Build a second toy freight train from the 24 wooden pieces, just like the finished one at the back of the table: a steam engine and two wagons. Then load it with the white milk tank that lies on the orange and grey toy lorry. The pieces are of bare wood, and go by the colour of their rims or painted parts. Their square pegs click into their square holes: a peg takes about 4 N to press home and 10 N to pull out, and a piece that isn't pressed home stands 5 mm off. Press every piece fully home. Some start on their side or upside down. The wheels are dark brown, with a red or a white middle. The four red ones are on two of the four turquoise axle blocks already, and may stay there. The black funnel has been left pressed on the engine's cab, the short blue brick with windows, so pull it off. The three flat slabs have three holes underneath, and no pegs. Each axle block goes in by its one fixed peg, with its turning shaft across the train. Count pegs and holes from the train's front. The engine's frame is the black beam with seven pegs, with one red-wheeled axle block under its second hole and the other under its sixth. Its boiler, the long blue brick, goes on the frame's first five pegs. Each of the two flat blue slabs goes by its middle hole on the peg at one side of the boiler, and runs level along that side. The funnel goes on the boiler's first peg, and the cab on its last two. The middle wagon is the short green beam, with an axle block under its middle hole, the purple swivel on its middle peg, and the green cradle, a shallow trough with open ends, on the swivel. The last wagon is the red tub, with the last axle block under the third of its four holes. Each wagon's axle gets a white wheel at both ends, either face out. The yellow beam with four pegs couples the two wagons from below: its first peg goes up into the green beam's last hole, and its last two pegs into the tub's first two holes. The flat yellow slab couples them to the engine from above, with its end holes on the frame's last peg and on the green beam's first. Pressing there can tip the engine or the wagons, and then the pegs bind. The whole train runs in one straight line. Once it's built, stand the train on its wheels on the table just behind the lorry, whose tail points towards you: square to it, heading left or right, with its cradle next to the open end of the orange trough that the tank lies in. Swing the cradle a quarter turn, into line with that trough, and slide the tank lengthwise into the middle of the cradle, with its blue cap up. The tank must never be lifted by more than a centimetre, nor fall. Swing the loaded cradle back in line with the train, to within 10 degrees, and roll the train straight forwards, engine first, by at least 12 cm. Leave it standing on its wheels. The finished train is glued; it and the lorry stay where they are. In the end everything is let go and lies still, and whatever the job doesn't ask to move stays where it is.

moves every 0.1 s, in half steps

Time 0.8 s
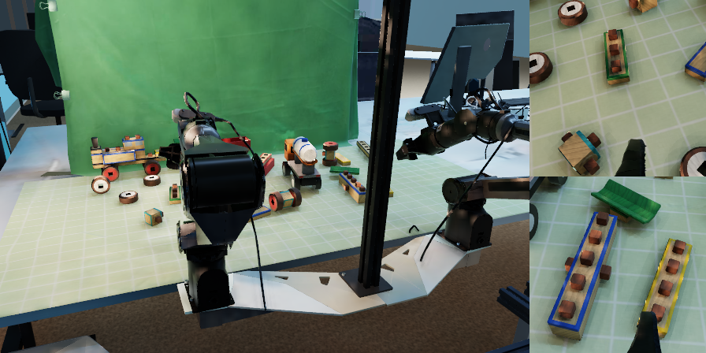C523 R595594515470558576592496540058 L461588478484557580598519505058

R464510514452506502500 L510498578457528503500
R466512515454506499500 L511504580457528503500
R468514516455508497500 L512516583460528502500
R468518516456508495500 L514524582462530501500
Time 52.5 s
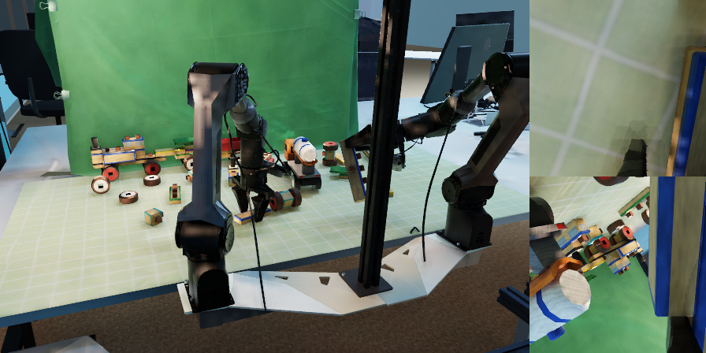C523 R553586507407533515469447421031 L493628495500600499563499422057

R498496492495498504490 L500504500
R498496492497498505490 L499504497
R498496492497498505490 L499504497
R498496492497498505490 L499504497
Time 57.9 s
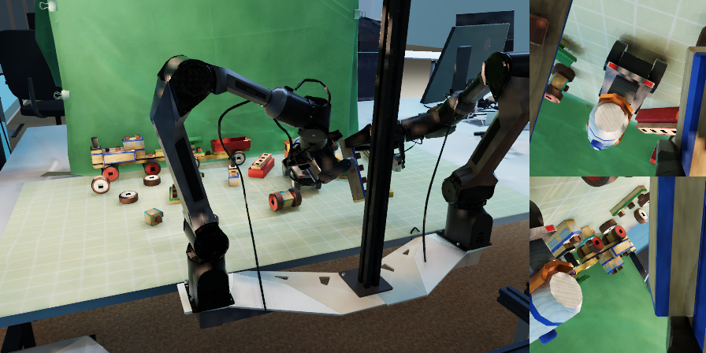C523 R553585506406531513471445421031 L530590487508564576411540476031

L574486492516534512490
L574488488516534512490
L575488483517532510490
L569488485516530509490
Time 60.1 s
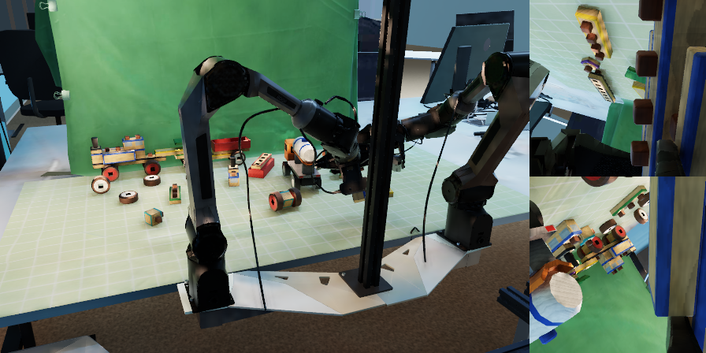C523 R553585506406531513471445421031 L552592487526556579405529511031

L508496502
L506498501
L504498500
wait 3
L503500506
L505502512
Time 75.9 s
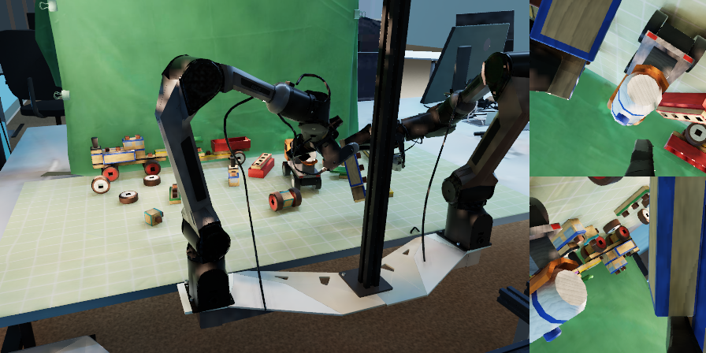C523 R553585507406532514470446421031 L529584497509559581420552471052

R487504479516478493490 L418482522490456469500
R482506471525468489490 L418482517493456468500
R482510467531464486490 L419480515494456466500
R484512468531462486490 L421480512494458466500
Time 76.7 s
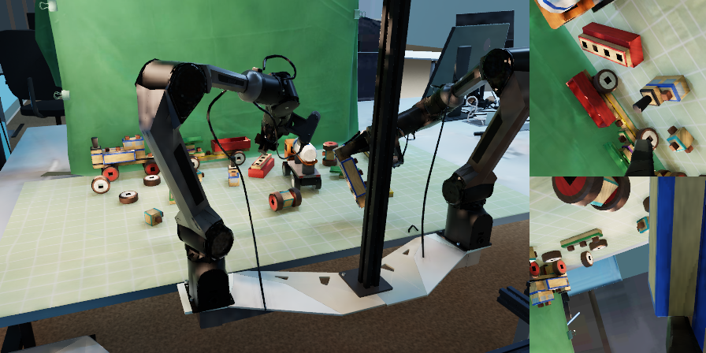C523 R548588498410543490499475403031 L503579502493564576462569438052

R491516472534460490490 L428482497500458465500
R491516472536460491490 L431482492500458465500
R493514473535460492490 L432484490500458465500
R495514474535460492490 L432482486502458464500
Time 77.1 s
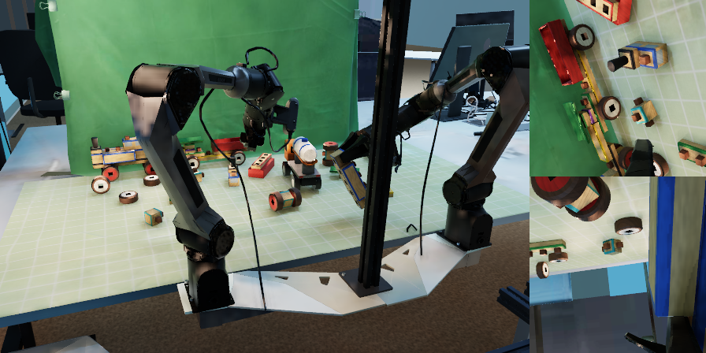C523 R546589494415549480519492402031 L492577501487566574490573432052

R495516476535460492490 L435482485502458464500
R495516476534458494490 L437482482504458465500
R496516479534458494490 L440482479505458464500
R498516480534458497490 L443482478505458464500
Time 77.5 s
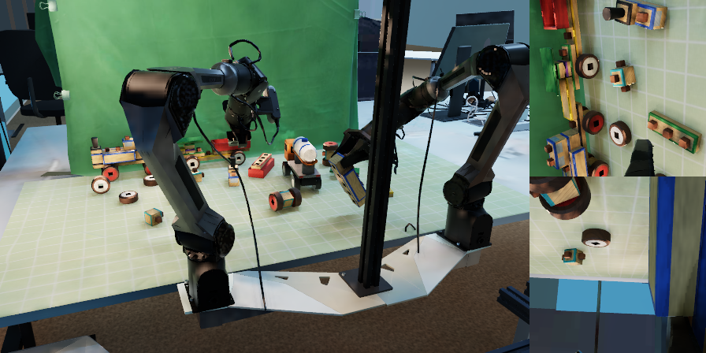C523 R545591491423556470540507409031 L481575499482568571518573434052

R498516480534458497490 L444482477506458462500
R499516481534458497490 L448482474508460463500
R498514483532460498490 L452480475508462466500
R500510488524470498490 L469482482508472475500
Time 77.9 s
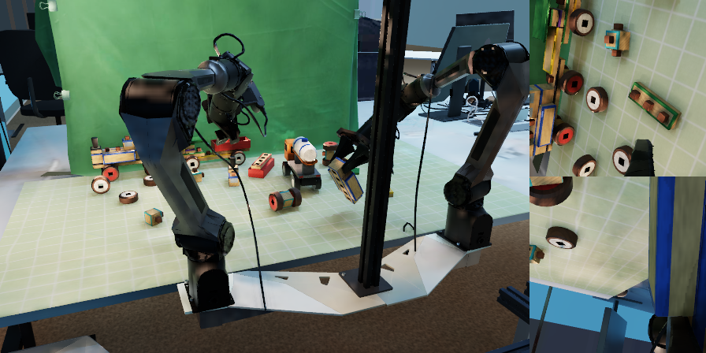C523 R545593488431562464559520422031 L472573495478570568544570443052

R501510491523472500490 L475486483506476478500
R500510493522474499490 L479484485508480479500
R500510493521474500490 L479484485509480480500
R500508496516480500490 L485484489507484483500
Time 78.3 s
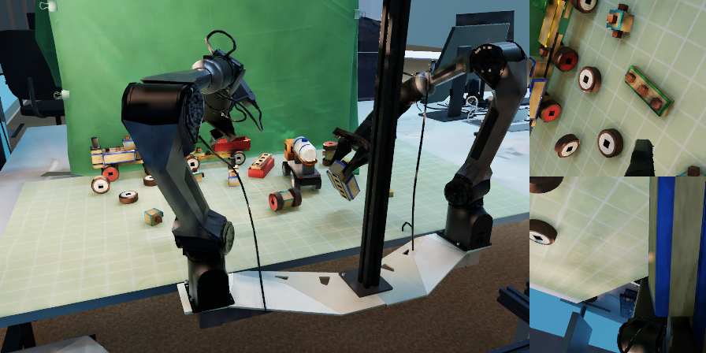C523 R545595486436566461569526432031 L468572492477570568556566450052

R499508495521474500490 L494488494506490490500
R498510492528466500490 L499490497504496493500
R498512492532458500490 L501490498505498496500
R498514492533456503490 L501490498505498496500
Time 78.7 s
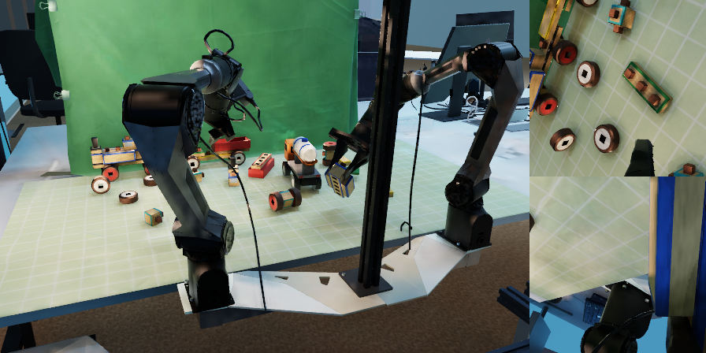C523 R544596485442570459578532446031 L467572492477570567558565452052

R499514495533456503490 L501490498
R498514496533456503490 L500490500
R498510499524468502490 L502490501
R499506502515482502490 L502490501
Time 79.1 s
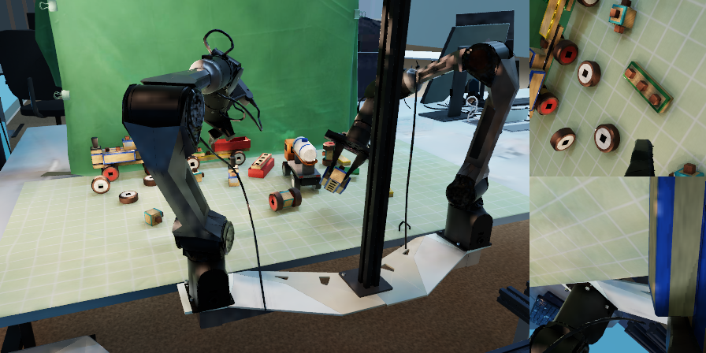C523 R544597484451576457587539470031 L467572492477570567559565452052

R499504502508492502490 L503490499
R499502502506496501490 L503492499
R499502502506496501490 L503492499
R499502502506496501490 L502492501
R499500502506498501490 L502490501
R500500504506498501490 L502490501
R498500503506498501490 L503492499
R498500503506498501490 L503492499
R498500503505498503490 L503490499
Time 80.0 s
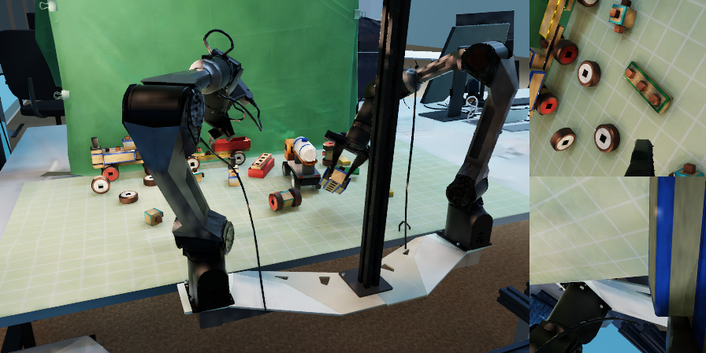C523 R544598483452576457588540472031 L467572492477570567559565452052

R500500504 L502492501
R500500504506498501490 L502492501
L502490501
R497504501514484504490 L503492499
R496508500523472504490 L503490499
R493510500529460505490 L502490501
R493510500532456505490 L502490501
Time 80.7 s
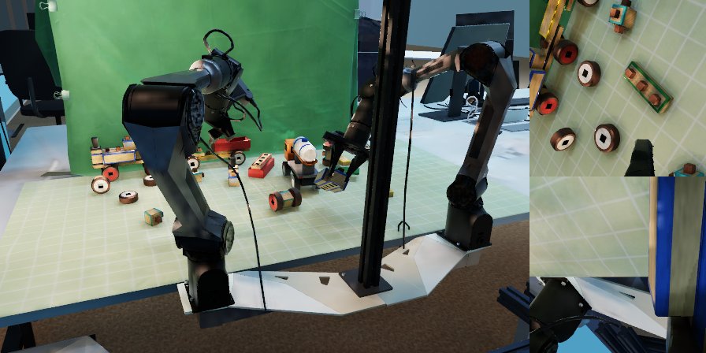C523 R544599483457579457590542488031 L467572492477570567559565452052

R494510503532454505490 L502492501
R493510505532454505490 L503492499
R493510505531454506490 L503490499
R491510504531452506490 L503492499
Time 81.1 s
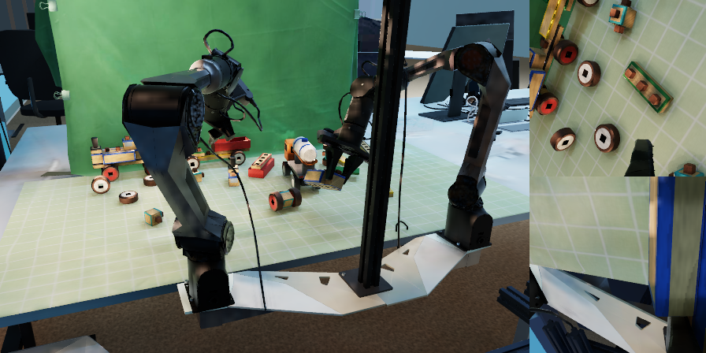C523 R543600482466585459589543516031 L467572492477570567559565452052

R490508506531452506490 L502492501
R487506506531452506490 L502490501
R487506506530452508490 L502490501
R484506507530452508490 L503490499
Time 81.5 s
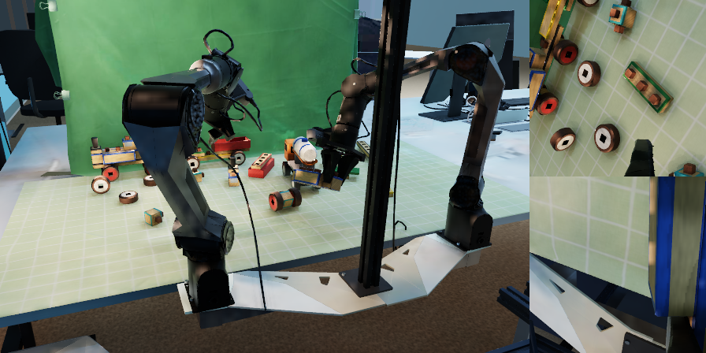C523 R541602482474589463580541544031 L467572492477570567559565452052

R484504507530452508490 L503492499
R482504508530452508490 L503492499
R482502508530452508490 L502492501
R479502509530452508490 L502490501
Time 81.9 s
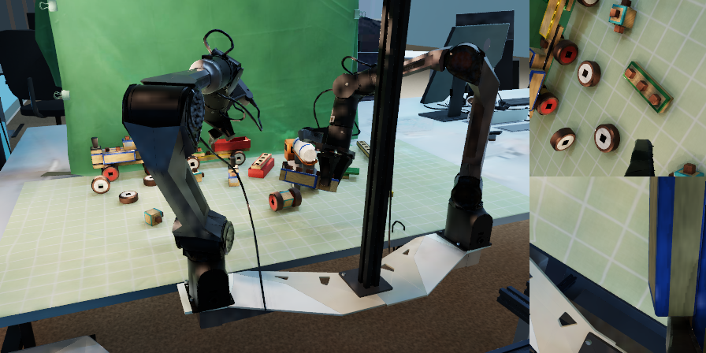C523 R539603482481593469565536567031 L467572492477570567559565452052

R479500509528452507490 L502490501
R476500509528452507490 L503490499
R474498508527450509490 L503490499
R473496507529450510490 L502492501
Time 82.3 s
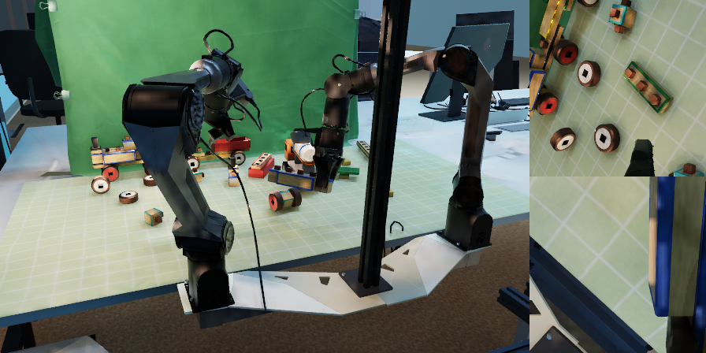C523 R536603483486596476545528585031 L467572492477570567559565452052

R472496509529450510490 L502492501
R470494508529450510490 L503492499
R468494507527452509490 L503492499
R466492506527452509490 L502492501
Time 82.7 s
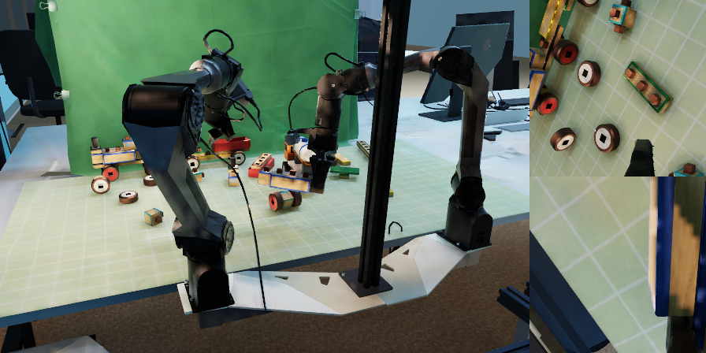C523 R533603483489598485521518596031 L467572492477570567559565452052

R465492505527450509490 L502490501
R465490505527450509490 L503490499
R466502503526450506490 L503492499
R469512501526450503490 L502492501
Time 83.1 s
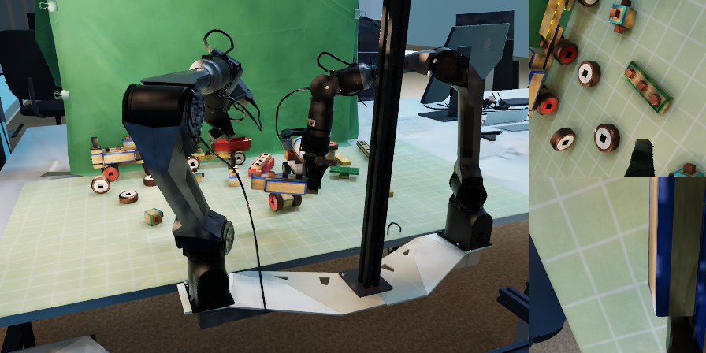C523 R529604482491599493495506600031 L467572492477570567559565452052

R488538500520462498490 L500490500
R505560499512476491490 L502490501
R514570499508486491490 L503492499
R509550501505490496490 L503492499
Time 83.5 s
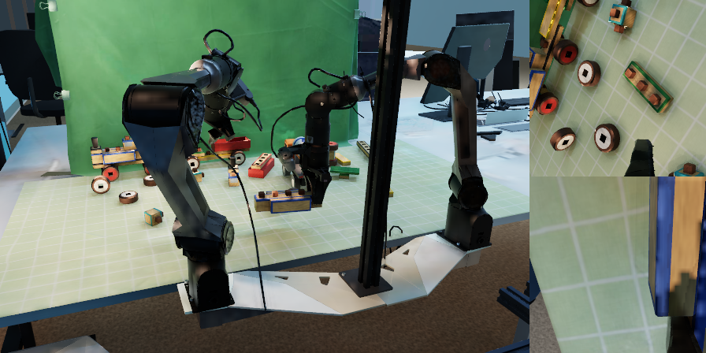C523 R532613481501600497483503599031 L467572492477570567559565452052

R502544504504492500490 L503492499
R497538505504494505490 L502490501
R494536506504496505490 L502490501
R492534507503496506490 L502492501
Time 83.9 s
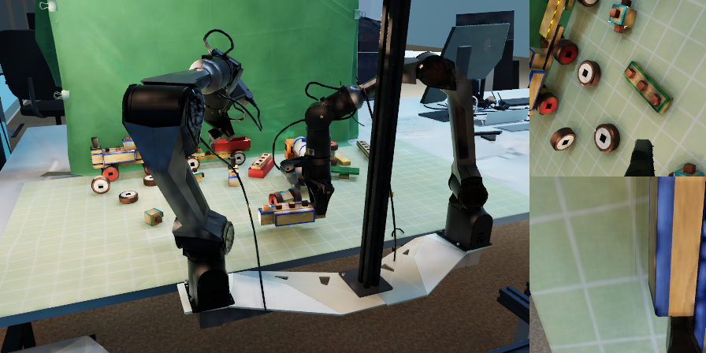C523 R534619481504600496483504598031 L467572492477570567559565452052

R489530507505496507490 L503492499
R489526507505496507490 L503490499
R488518505505496507490 L503490499
R488516505505496507490 L502492501
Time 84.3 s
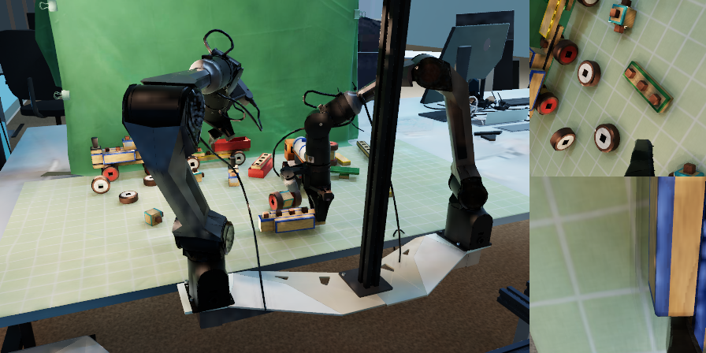C523 R534623481504600497482504598031 L467572492477570567559565452052

R490516506505496507490 L502492501
R490514506504496509490 L503490499
R490516506502496508490 L503490499
R488516505503496506490 L503490499
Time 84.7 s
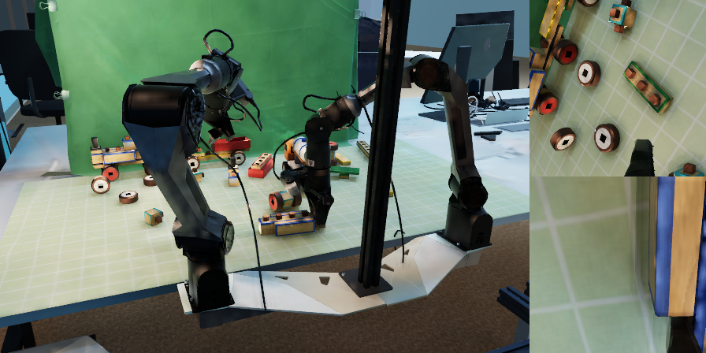C523 R534625481503600497482504598031 L467572492477570567559565452052

R488512505503496506490 L502492501
R491508504503496506490 L502492501
R494508503503496506490 L502490501
R494508503504496505490 L503490499
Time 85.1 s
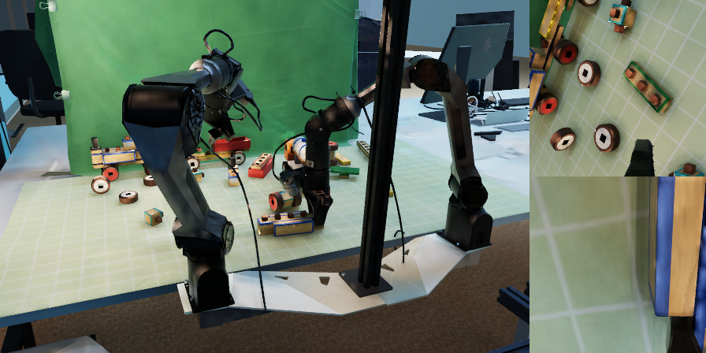C523 R533626481502600497482503598031 L467572492477570567559565452052

R494506503502496504490 L503492499
R495506504 L503490499
R495506504 L502490501
R495506501502496504490 L502492501
R495506501502496504490 L502490501
R496506502502496504490 L503490499
R495506504502496504490 L503492499
R495506504502496504490 L503492499
R495506501502496504490 L502492501
R495506501502496504522 L502490501
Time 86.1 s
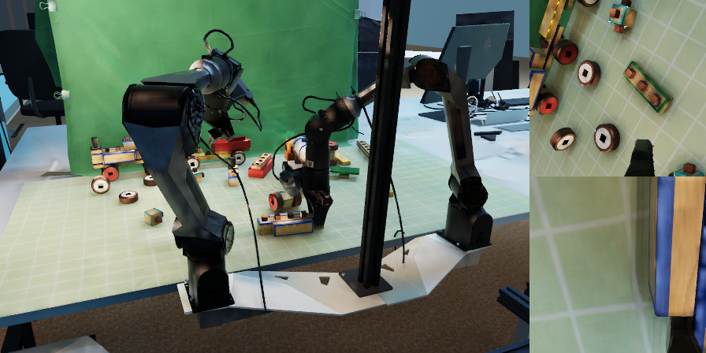C523 R533626481502600497482503598034 L467572492477570567559565452052

R496506502502496504522 L502490501
R495506504502496504515 L503490499
R494504503504496505500 L503492499
R494504503504496505500 L502492501
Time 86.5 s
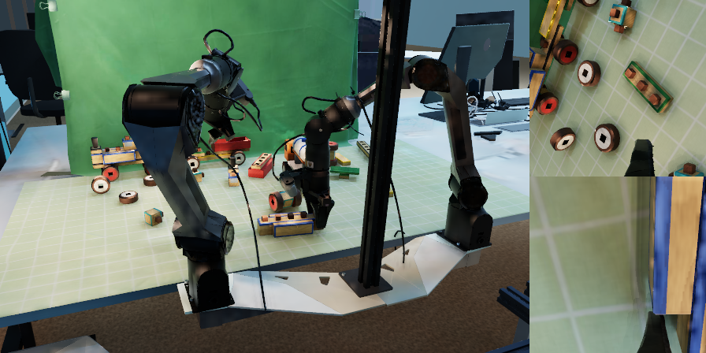C523 R533626481502600497482503598052 L467572492477570567559565452052

R494504503502498504500 L502490501
R495504504502498504500 L502490501
R495480504504496505500 L512492528503492488491
R495458504503496506500 L522492554501486478491
R492442502503496506500 L527494576502480469495
R494434503503496506500 L531502585501476466500
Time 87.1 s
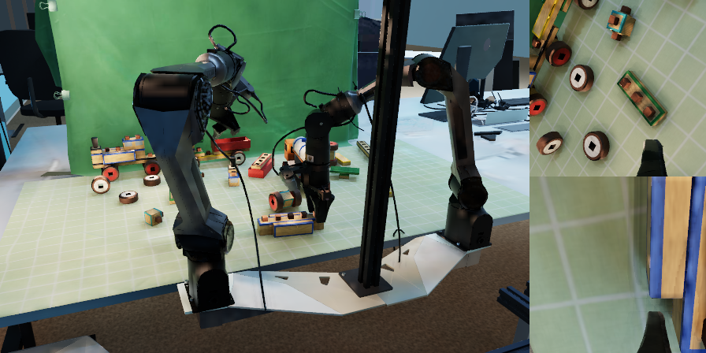C523 R533621481502600497482503598052 L469572499479574564568558455044

R495444501504496505500 L527502576501480470500
R496466502504496505500 L525502580504480470500
R495482501502496504500 L525506584504478470500
R494490503503496506500 L524506579504480473500
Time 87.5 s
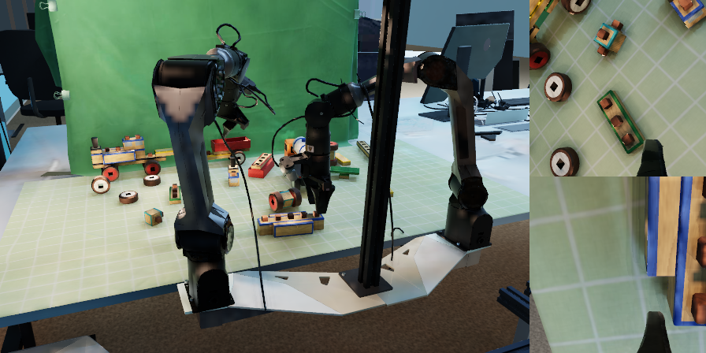C523 R533617481502600497482503598052 L473576511482578560580547463044

R494492503503496506500 L523512580504480473500
R494492503503498506500 L522516582505478471500
R494492503503498506500 L521516579504478473500
R494492503503498506500 L518522580504478473500
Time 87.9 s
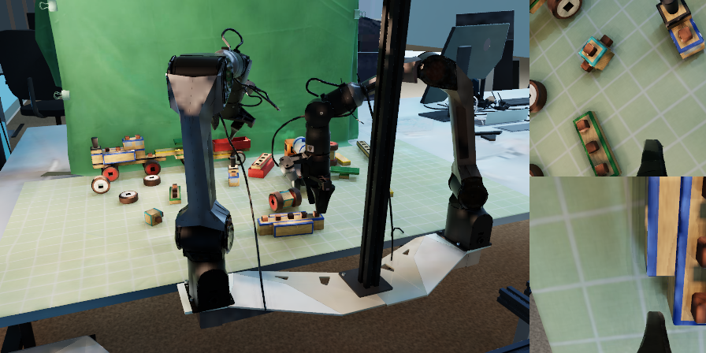C523 R533617481502600497482503598052 L475581523485581556589536472044

R494492503503496506500 L517526582504478473500
R494492503503496506500 L515526578504478473500
R494494503504498505500 L513530577504478473500
R494496503 L512534579504476473500
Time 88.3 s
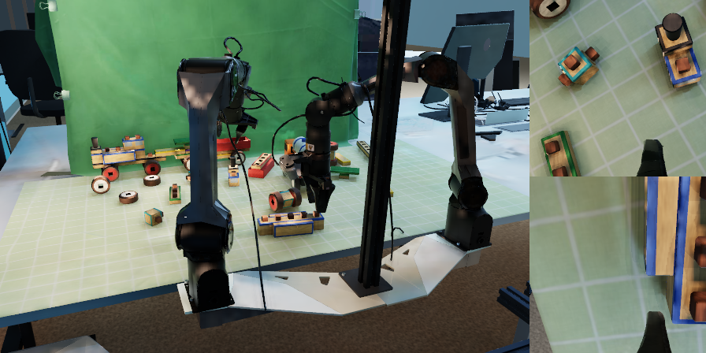C523 R533616481502600497481503598052 L477588534488584553596524483044

R494496503 L511532576505476475500
R494496503502496504500 L511538573505476475500
R495496501 L509536568505478475500
R495496501 L506532561506480478500
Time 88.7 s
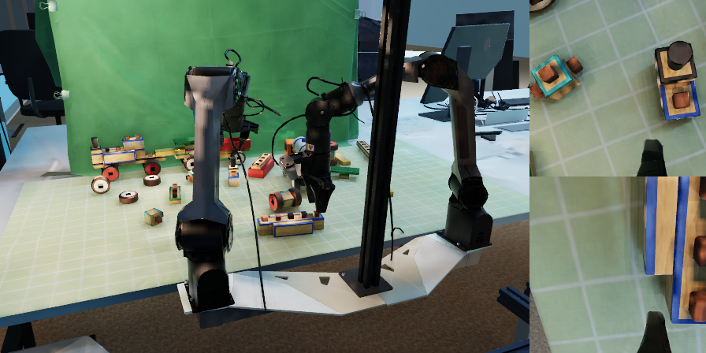C523 R533616482502600498481503598052 L477597544491586550599513495044

R495498501 L507522552507482481500
R495498501 L504516544506486485500
R495498501 L506510538505488487500
R495498501 L504506533507490488500
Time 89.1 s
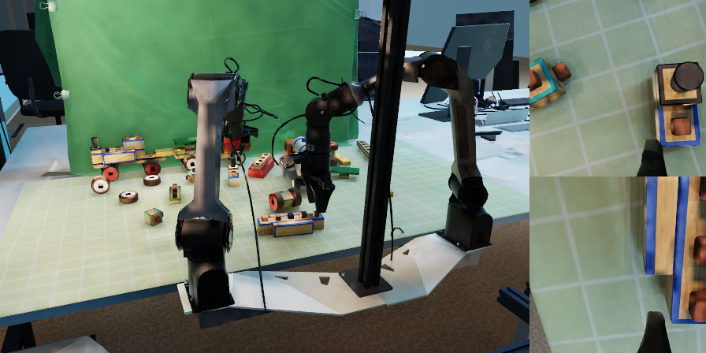C523 R533616482502600498481503598052 L478603549493587548600506503044

R495498501 L504502528506490490500
R496498502 L503500527508492491500
R496496502 L504498525507492492500
R497498501 L504498525507494492500
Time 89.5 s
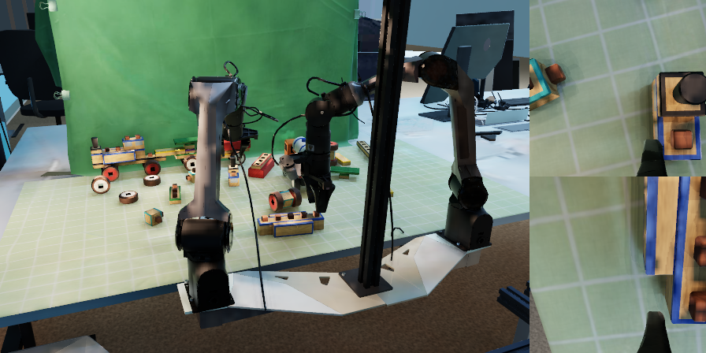C523 R533616482502600498481503598052 L478606551494588548600503506044

R497498501 L504496525507494492500
R496498502 L504494521507494492500
R496498502 L503490515507496495500
R497498501 L504486514507496495500
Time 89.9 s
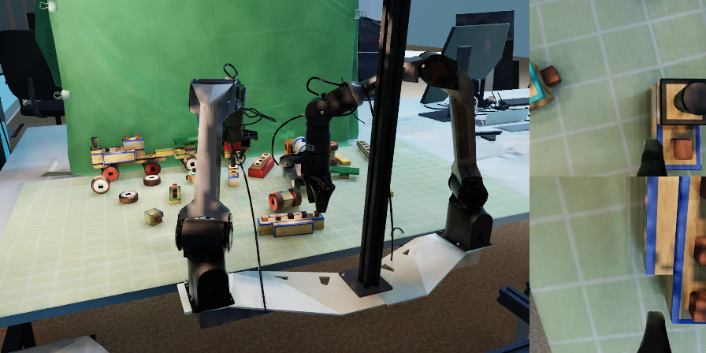C523 R533616482502600498481503598052 L478607553495588547600501508044

R497498501 L504486514506498497500
R497498501 L504486514508498498500
R497498501 L505486512508498498500
R496498502 L503486511506498497500
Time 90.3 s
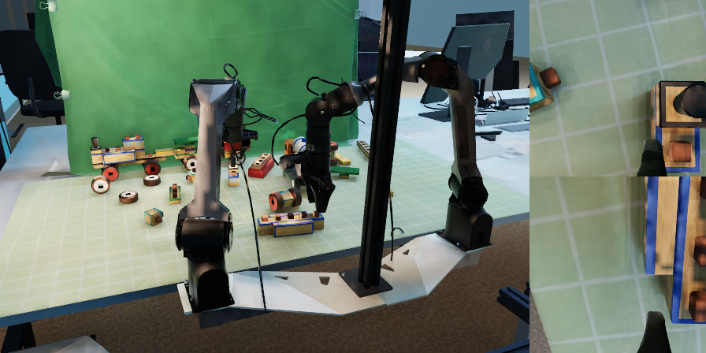C523 R533616482502600498481502598052 L478607553495588548600501509044

R496498502 L503486511506498497500
L504486509506500497500
L503486511506500497500
L503486511506500497500
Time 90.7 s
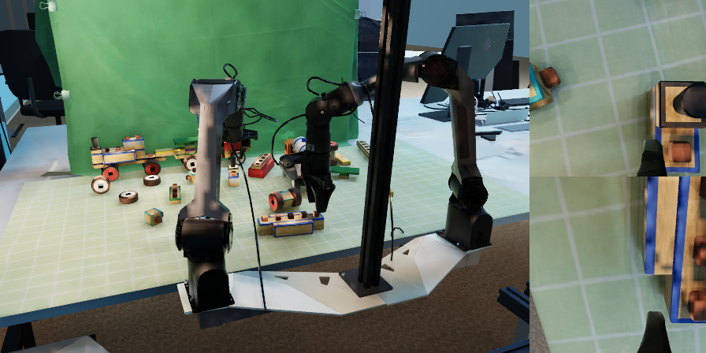C523 R533616482502600498480502598052 L478607553495588548600500509044

L503486511508498498500
L504486509507500500500
L504486509507500500500
L504486509505500499500
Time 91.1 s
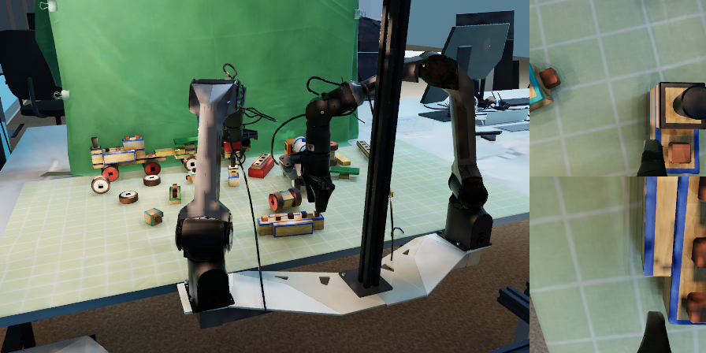C523 R532616482501600498480502598052 L478607553495588548600500509044

L504486509505500499500
L502486508505500499500
L501498522505500499500
L501508531505500499500
L502514536505500499500
L502506529505500499500
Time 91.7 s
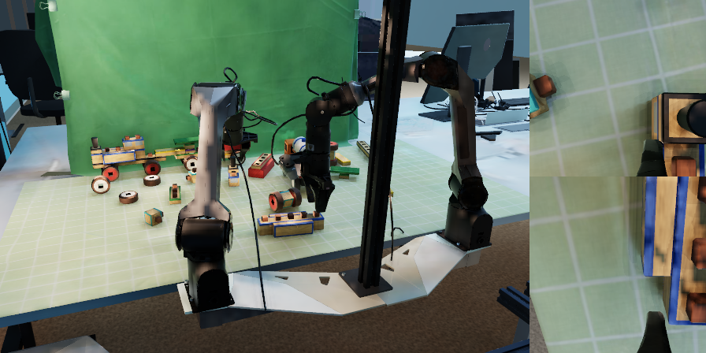C523 R532616482501600498480502598052 L477611556495588547600500510044

L504502525508500498500
L502498524508500498500
L502498524508500498500
L502500524508500498500
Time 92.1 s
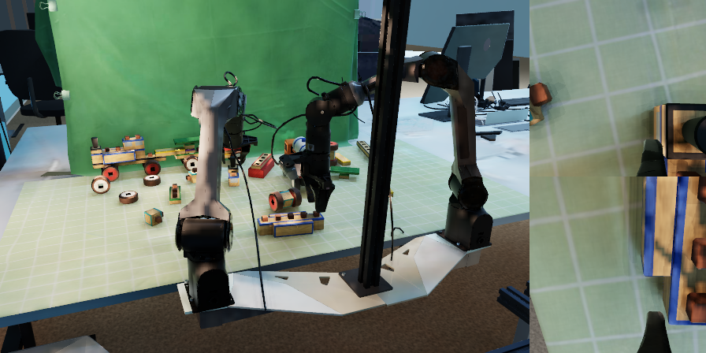C523 R532616482501600498480502598052 L477613557495588547600500510044

L503496523508500498500
L503494523508500498500
L503494523508500498500
L504492521508500498500
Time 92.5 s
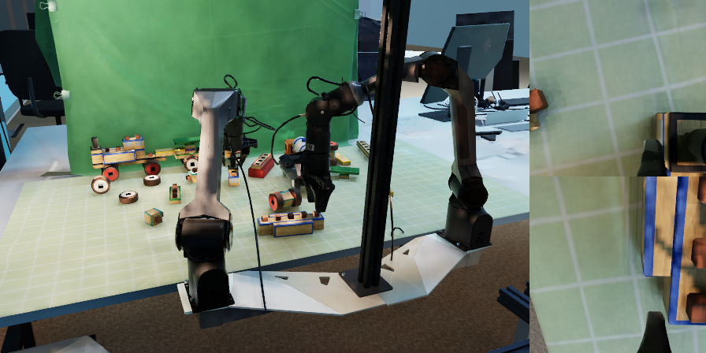C523 R532616482501600498480502598052 L477615559495588547600500510044

L503488518508500498500
L503484515508500498500
L503482515510500499500
L504484514508500498500
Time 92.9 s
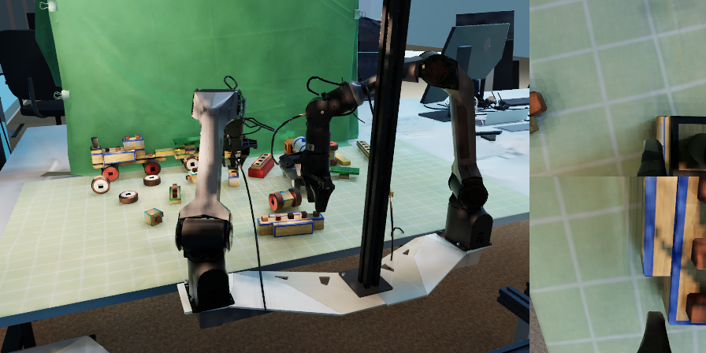C523 R532616482501600498480502598052 L477616559495588547600500510044

L504484514508500498500
L505484512508500498500
L505484512508500498500
L505484512508500498500
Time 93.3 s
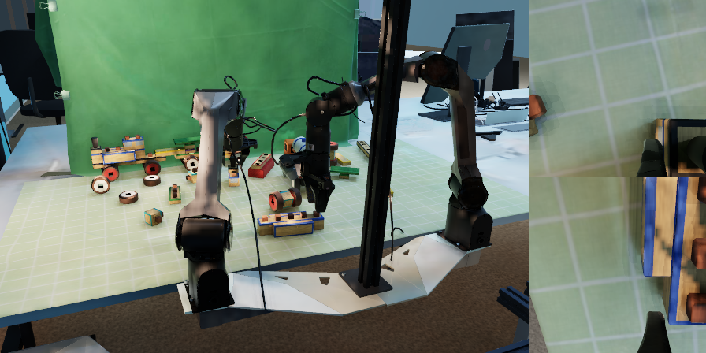C523 R532616482501600498480502598052 L477616559495588547600500510044

L503484511507500500500
L503486511507500500500
L504486509
L502488508
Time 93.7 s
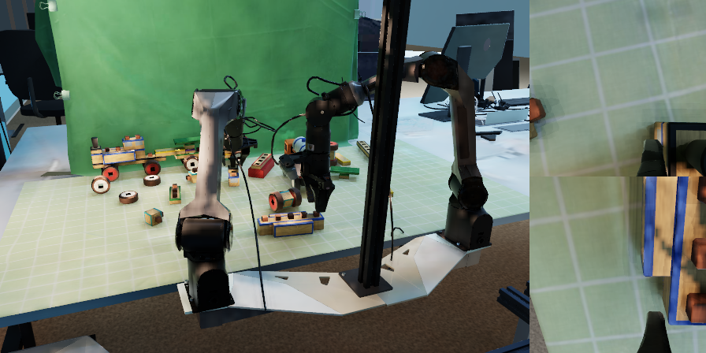C523 R532616482501600498480502598052 L477615560495588548600500510044

L502488508
L502488508
L502488508
L502488508
L500488507
L501488505
L501490505
L502490504
